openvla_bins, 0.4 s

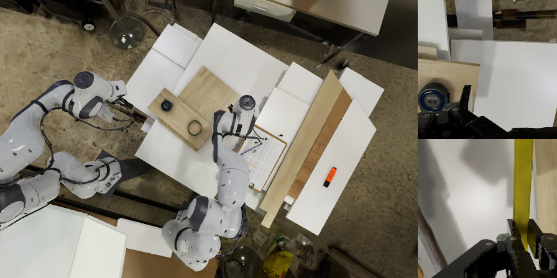R 153 -126 1179, -1 6 100, -68 -73 4, 15. L -443 -189 1072, -1 6 100, -87 -50 2, 88. Camera 1309, 0 -6 -100

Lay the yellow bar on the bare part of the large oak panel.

118 92 153 128 128 113 1 128 128 128 128 128 128 255
